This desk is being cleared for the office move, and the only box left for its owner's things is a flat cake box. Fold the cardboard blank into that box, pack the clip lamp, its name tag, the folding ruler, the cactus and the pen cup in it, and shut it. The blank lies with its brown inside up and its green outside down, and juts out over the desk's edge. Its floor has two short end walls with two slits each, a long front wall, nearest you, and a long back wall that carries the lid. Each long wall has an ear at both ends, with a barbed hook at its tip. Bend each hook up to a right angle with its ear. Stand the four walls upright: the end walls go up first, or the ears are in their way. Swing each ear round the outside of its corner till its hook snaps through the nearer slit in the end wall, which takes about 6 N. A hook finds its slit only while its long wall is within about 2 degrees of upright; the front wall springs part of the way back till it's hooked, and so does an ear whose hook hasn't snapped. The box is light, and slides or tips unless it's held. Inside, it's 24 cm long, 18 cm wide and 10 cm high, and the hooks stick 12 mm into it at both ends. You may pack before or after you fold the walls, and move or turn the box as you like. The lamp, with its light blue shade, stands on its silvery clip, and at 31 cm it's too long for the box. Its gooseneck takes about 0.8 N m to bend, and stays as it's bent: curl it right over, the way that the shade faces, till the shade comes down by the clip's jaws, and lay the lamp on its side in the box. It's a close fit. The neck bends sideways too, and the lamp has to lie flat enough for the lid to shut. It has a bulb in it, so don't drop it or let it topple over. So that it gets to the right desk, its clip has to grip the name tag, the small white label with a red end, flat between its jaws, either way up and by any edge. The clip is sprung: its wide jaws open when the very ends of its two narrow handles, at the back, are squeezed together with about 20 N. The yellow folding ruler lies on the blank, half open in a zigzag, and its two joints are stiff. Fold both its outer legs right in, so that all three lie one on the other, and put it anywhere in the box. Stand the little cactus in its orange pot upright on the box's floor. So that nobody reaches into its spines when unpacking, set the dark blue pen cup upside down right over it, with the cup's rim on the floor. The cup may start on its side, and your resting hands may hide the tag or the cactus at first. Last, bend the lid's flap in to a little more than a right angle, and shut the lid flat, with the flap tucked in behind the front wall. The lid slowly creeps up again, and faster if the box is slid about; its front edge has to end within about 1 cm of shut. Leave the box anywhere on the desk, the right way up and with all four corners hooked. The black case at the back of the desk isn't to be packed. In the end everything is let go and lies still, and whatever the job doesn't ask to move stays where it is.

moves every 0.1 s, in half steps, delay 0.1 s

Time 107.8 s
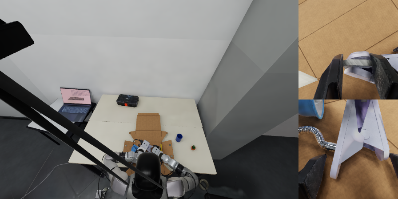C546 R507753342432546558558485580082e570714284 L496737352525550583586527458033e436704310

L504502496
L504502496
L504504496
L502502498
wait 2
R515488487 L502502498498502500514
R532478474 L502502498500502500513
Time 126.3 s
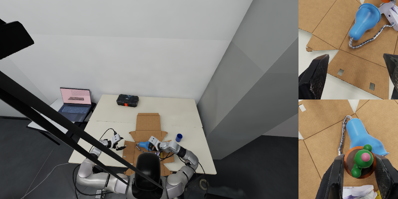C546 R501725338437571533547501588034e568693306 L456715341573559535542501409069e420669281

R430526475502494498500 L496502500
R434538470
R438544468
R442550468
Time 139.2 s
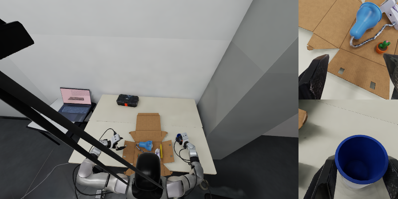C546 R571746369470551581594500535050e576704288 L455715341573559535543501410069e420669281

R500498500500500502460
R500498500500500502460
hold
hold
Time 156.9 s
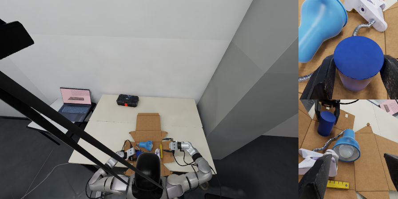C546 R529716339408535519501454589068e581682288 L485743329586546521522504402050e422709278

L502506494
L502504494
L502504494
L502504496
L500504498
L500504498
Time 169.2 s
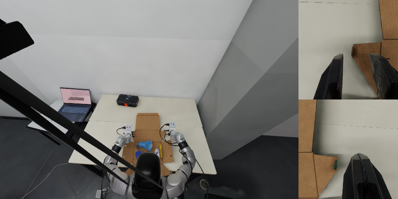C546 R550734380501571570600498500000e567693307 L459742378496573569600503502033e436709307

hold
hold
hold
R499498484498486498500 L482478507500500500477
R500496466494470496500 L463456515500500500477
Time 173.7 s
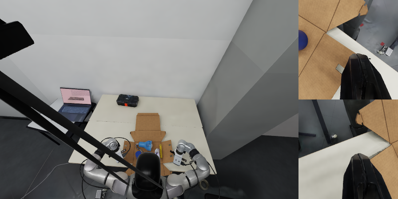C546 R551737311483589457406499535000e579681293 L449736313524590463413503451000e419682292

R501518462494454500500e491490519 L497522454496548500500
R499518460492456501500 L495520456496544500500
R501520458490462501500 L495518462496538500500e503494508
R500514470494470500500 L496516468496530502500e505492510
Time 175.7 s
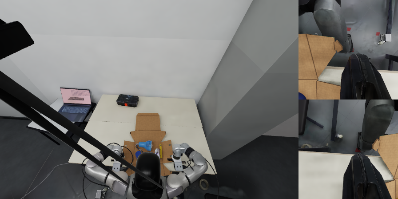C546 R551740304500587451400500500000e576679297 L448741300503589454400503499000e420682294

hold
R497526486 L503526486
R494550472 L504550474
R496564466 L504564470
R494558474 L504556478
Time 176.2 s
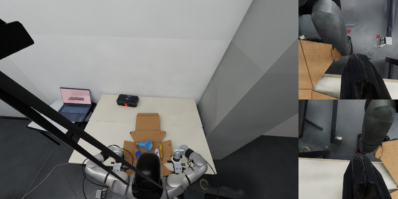C546 R551746300499587450400499501000e577681297 L449747296504588453400503497000e420684294

R497548480 L505546482
R491526491 L510522493
R486506499 L518504501
R478492503 L524490506
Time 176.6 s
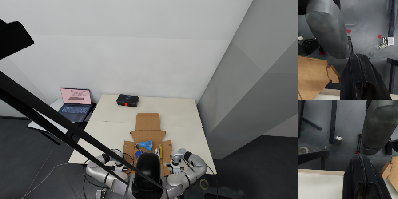C546 R550753297499587451400500501000e577685296 L450754293503589454400503498000e420687294

R474484506 L529482508
R476486502 L528484506
R482492497 L524490500
R484496495 L522494498
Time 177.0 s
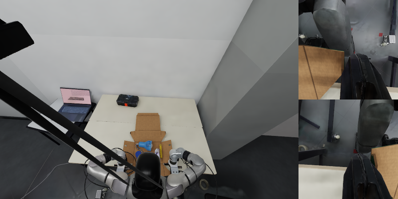C546 R545750298499588452400499501000e576685298 L454752295503589455400503498000e421687295

R486498495 L518494499
R490498497 L514494499
R492498497 L512496499
R492498497 L512496499
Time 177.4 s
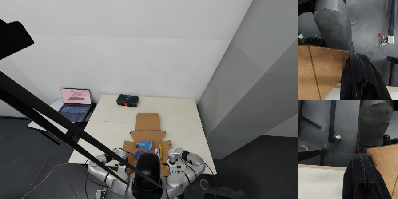C546 R545750298501588452400501500000e576685298 L454752295501589455400500498000e421688296

R492498497 L512496499
R492498497 L512496499
R492498497 L512496499
R492498497 L512496499
R492498497 L512498497
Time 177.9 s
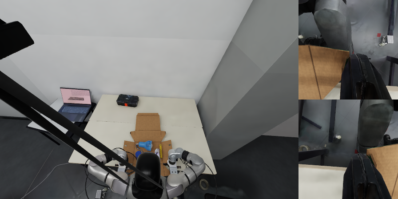C546 R544750298501588452400502500000e576685298 L454751295501589455400500498000e421688296

R494500498 L510498499
hold
R504502502 L494502502
R506502504 L494502502
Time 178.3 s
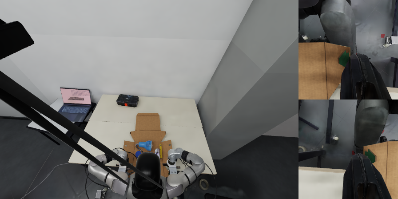C546 R543750298499587451400499500000e575685299 L457751294504589454400504498000e421688296

R506502502 L494502502
R506502502 L494502502
R506502502 L494500502
R504500500 L494500500
L496500500
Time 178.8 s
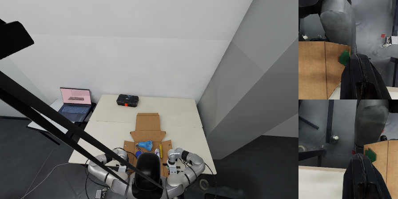C546 R543750298499588452400499500000e575685299 L457751295504589454400504498000e421688296

L496500500
hold
hold
R520484505 L480482503
R537468510 L462464509
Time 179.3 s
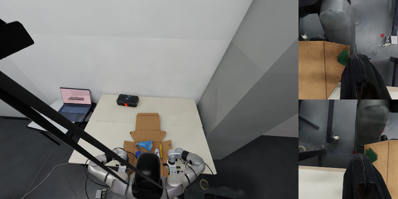C546 R544750298500588452400500500000e576684298 L455751295503589455400503498000e421686295

R535440508 L464440504500500498530
R522422500 L478426498500500496530
R503434510507508512530 L489438509509496483522
R488456525513516519530 L495458520516492471505
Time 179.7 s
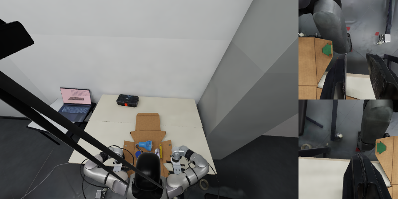C546 R549740300499589454400500502004e578679294 L449741296503590457400502497027e419680291

R477484548522522525521 L497486542523488462500
R468496566526524528500 L490502555526486464500
R475504574530524526500 L488510559528486464500
R479504578530524526500 L486512559528484466500
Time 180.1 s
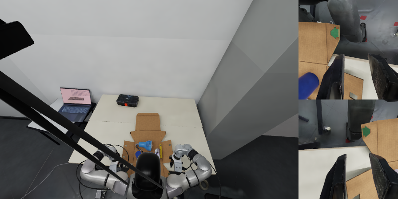C546 R546737309480592467402484514029e579677291 L449739304528592472404527491029e419676287

R481502579532522528500 L484512559530484466500
R486498583532520528500 L484510561530484468500
R490496583534518528500 L484510563530486468500
R491494581534516530500 L484510565532484468500
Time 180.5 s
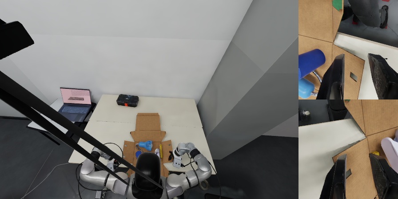C546 R544738320464592484408468522029e579678291 L448741312547588487412545488029e418677286

R499494578536514530500 L486512565532484466500
R503494580536514530500 L484510563532484468500
R509494576536512530500 L486510565532484466500
R513494571536508532500 L482510563530482468500
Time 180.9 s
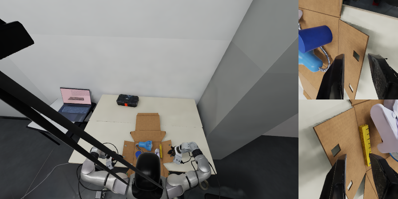C546 R544738331448585505417448522029e580681291 L447744322565576506425565490029e418681287

R522494561536506532500 L482510561530482468500
R528496552534504532500 L478510560530482468500
R533500538530504532500 L478510554528484470500
R532504528526502528500 L477510546522484474500
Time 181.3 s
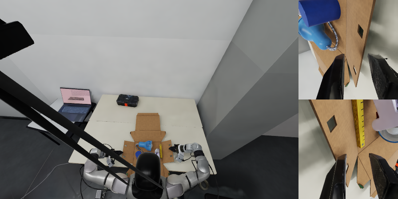C546 R547739340431569523432428512029e580686291 L446746334579555527444583498029e418689289

R531504518524502522500 L478508536519486481500
R527504510517500519500 L483504521511492489500
R522502504513500515500 L489502509506496498500
R520504499509500513500 L492502501
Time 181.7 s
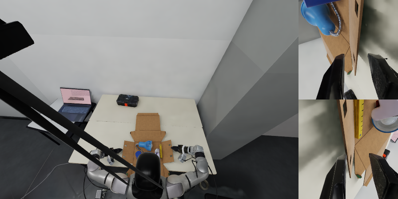C546 R551740342424558529441419505029e579689291 L445747338582545535451587501029e420694291

R520506495507500512500 L496502500
R518506497507500512500 L494502500
R520506497507500512500 L494502498
R518506497505500508500 L496500498
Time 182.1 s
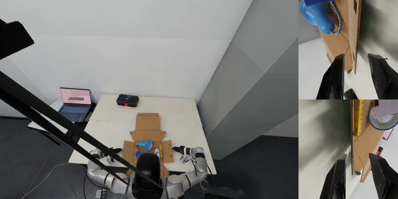C546 R554741341419550531448415501029e579691292 L444747339582545535451587502029e420694291

R512504497
R508502497
R504500500
R504500500
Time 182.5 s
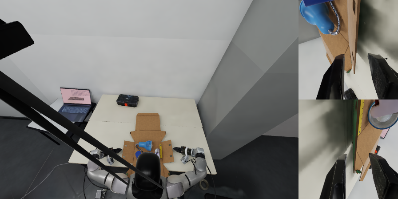C546 R555741341418548532450414500029e578692292 L444747339582546535451587502029e420694291

R504500500
hold
hold
hold
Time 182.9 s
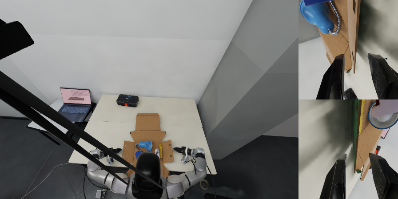C546 R555741341418548532450414500029e578692292 L444747339582546536451587501029e420694291

hold
R480512499 L520510501
R462524497 L542520499
R450522497502500496480 L556516500500500504479
R450510503503500490480 L559504506503500510479
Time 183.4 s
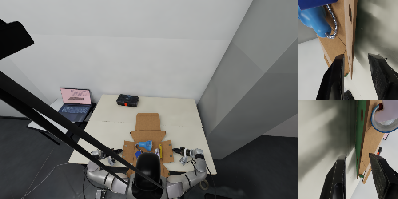C546 R551745339419550531448415501021e579692290 L448750337580548535449586499021e419693290

R460490505504502476488 L549482507504500524488
R470478504504502464500 L541466507504500534500
R470468504503500458500 L539456507505502540500
R460464505501498460500 L549456511505502538500
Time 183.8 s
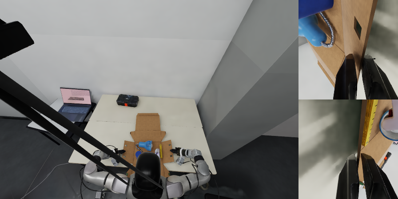C546 R548745339432567532430428501008e581688287 L452748337567565535431572499008e418687287

R456464505503498462500 L551460509504504536500
R454466505504498464500 L551464509504504536500
R452470503502498464500 L549468507505504538500
R452472501501498462500 L548472505503504538500
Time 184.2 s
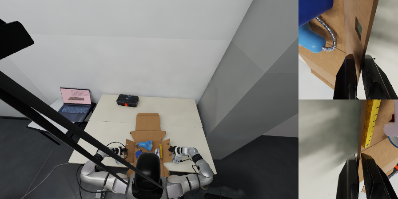C546 R543740340453582532413450501008e581684286 L456744338546581535413550499008e418682286

R454476499501498462500 L550476501503504538500
R454480497501498460500 L552478500501504538500
R458488495499498462500 L550482499500504534500
R462490495498498468500 L544488497500504530500
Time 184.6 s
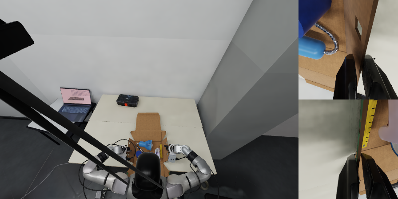C546 R538737341474591533404472500008e580684290 L461740339526590536404528500008e419683290

R470494494498500474500 L534494496500502524500
R478496494499498486500 L528496494499504512500
R478496494499498488500 L528498494499504510500
R478496494499498486500 L526496496499504514500
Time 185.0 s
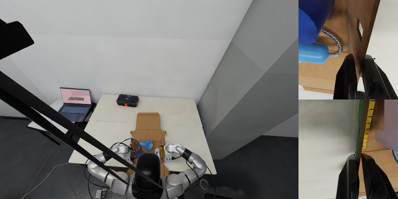C546 R535737341490594533401489500008e576686298 L464740339511593535401512499008e422689297

R472496496499498482500 L530494500501504518500
R472496496499498482500 L532494500501504518500
R476496496499496490500 L526494500501504510500
R484496495 L520496501
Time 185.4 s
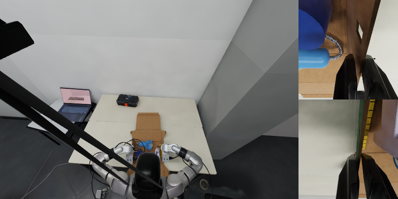C546 R532736341501595533400501500008e573687302 L467739339499594535400499500008e424691302

R488496495 L516496499
R488496497 L516496501502504496500
R488496497 L516494503504504496500
R488498497 L516494503504504496500
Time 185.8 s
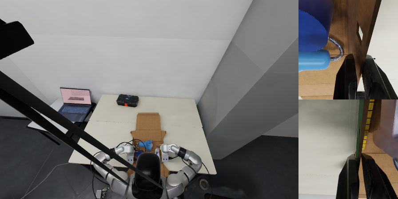C546 R532736340502595533400502500008e573687302 L467739338498594534400498499008e425692303

R488498497 L516494503504504496500
R492498499 L510494503504504496500
R494498498 L506496504
R496498500 L506496504
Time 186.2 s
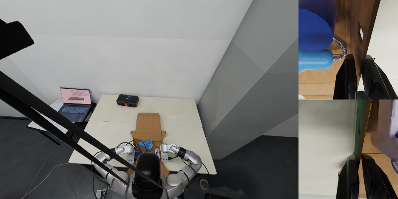C546 R531736340501595532400501499008e572687303 L468739338500594535400500501008e426692303

R496498502 L502496502
hold
hold
R500498502500502500492 L498500502500500502491
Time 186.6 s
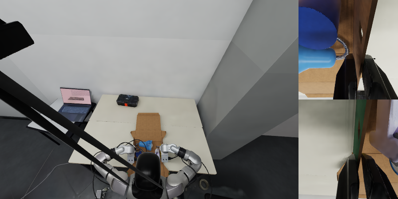C546 R530736340500595532400500498008e572688303 L469739338502594535400501502008e426692303

R500498502500502500492 L498500502500500502491
hold
hold
hold
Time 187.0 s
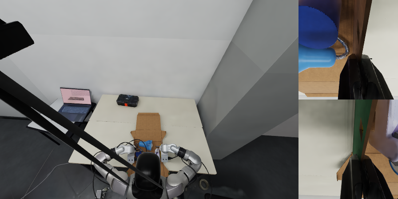C546 R530736340500595532400500499003e573688302 L469739339501593536400501501002e426692303

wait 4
R505500488502502498498 L505500486500506500498
R506500476502506496498 L510500475500512500498
R506500472502506496498 L514500469500514500498
R507500481500506496498 L512502475498512500498
R507500485 L509502481498510498498e498484500
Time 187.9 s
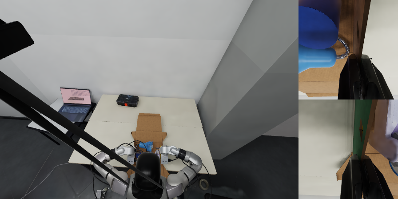C546 R530736336502595532400501501003e573688302 L470738336502593536400500505003e425692303

R507502485500506498498e506482496 L507504487498506498498e498482500
R507502483502506498498e506480494 L505504490498506498497
R509504479500506498498 L505508490
R505506482500506498498 L501506492
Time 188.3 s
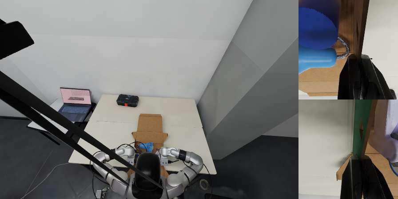C546 R531736334503595532400502504003e574686301 L471738335503593536400500508003e425690303

R505502486 L502502496
R503502492
R504502496
R504504500
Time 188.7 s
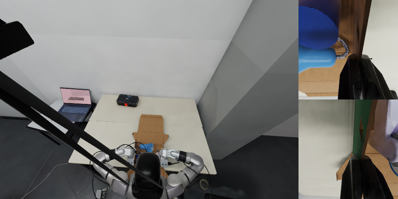C546 R531736331504595531400503506003e574685300 L471738334504593536400501509003e425690303

R504504500
R504504500
R504504500
R504502500
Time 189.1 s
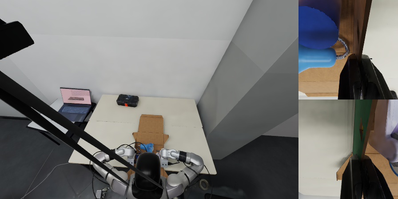C546 R531736331504595532400503506003e574685300 L471738334504593536400501509003e425690303

hold
hold
hold
R502500500500502500520
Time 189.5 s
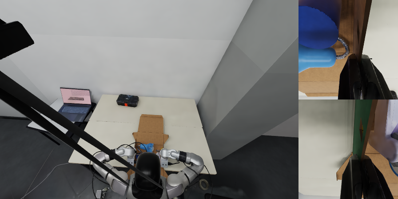C546 R531736331504595532400502506003e574685300 L471738334504593536400501509002e425690303

R502500500500502500520
R500502498500502500515
hold
hold
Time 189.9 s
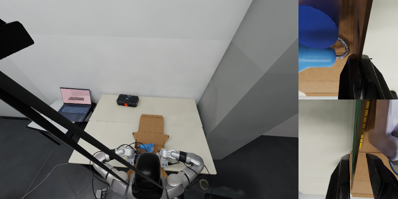C546 R531736332504594533400503506022e575685300 L471738334504593536400501509002e425690303

hold
hold
R500472498
R500442500
R526430504
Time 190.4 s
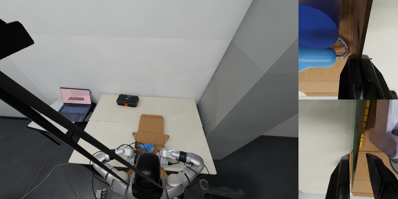C546 R531733332505594533400503506022e575684299 L471738334504593536400501509002e425690303

R553440506
R573456511e526446438
R567466515498496504500e518456447
R551482511496498504500
